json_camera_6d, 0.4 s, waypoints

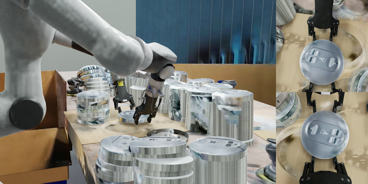R 21 108 1247, -24 77 59, 88 -9 47, 50. L -52 79 1378, 24 94 -24, -87 10 -49, 51. Camera 385, 0 -98 -20
{"right": {"position": [0.021, 0.108, 1.247], "rotation": [-0.421, -0.627, 0.655, 0.875, -0.092, 0.474], "gripper": 0.050}, "left": {"position": [-0.052, 0.079, 1.378], "rotation": [0.436, -0.324, -0.840, -0.867, 0.099, -0.488], "gripper": 0.051}}

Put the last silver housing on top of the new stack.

{"right": {"position": [0.007, 0.000, 1.232], "rotation": [-0.426, -0.640, 0.639, 0.872, -0.101, 0.479], "gripper": 0.048}, "left": {"position": [-0.062, -0.026, 1.353], "rotation": [0.424, -0.338, -0.840, -0.870, 0.105, -0.482], "gripper": 0.048}}
